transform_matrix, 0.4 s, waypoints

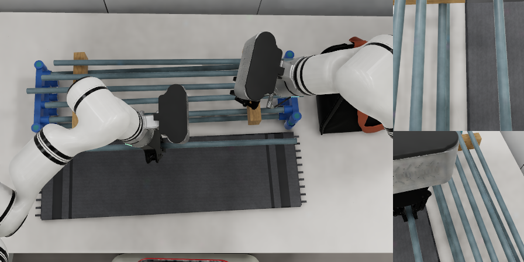R 429 -102 223, 25 41 -88, 96 -23 16, 20. L 337 55 107, 4 -22 -98, -100 -4 -3, 12. Camera 145 -4 981, 25 -2 -97, 0 -100 2
right matrix: 0.141 0.959 0.247 0.429 0.882 -0.235 0.408 -0.102 0.449 0.160 -0.879 0.223; gripper: 0.020
left matrix: 0.036 -0.999 0.038 0.337 -0.975 -0.043 -0.218 0.055 0.220 -0.029 -0.975 0.107; gripper: 0.012

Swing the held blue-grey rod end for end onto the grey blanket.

right matrix: -0.122 0.970 0.210 0.431 0.920 0.031 0.391 -0.100 0.373 0.241 -0.896 0.183
left matrix: 0.021 -0.994 0.107 0.343 -0.975 -0.045 -0.220 0.056 0.223 -0.100 -0.970 0.049; gripper: 0.000
